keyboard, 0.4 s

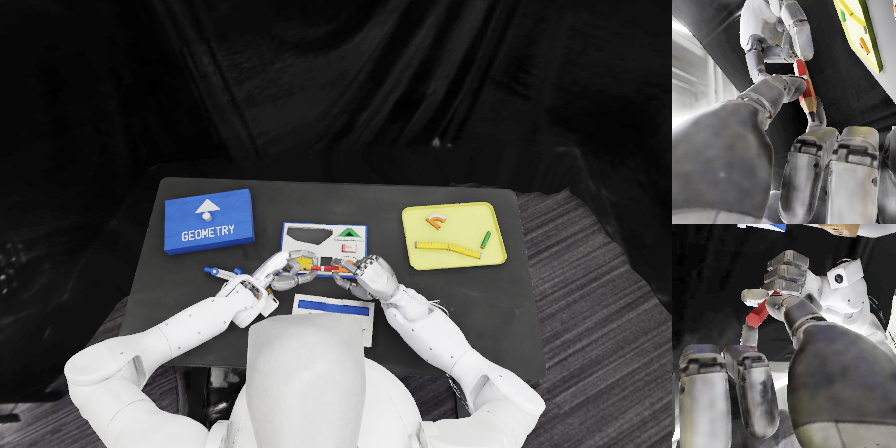R -4 1008 347, -86 33 39, 4 81 -59, 22, tips -43 -82 197, -42 -109 197, -22 -77 99, -3 -78 93, 16 -85 82. L -54 1008 350, 97 23 -1, -4 19 98, 10, tips -43 83 193, -46 100 192, -28 75 100, -8 77 94, 9 86 86. Camera 1154, 0 90 43, 100 0 0

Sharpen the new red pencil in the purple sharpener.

R> a5 f1 w2 x8 thumb 2 -3 -2 index 2 5 -2 L> x9
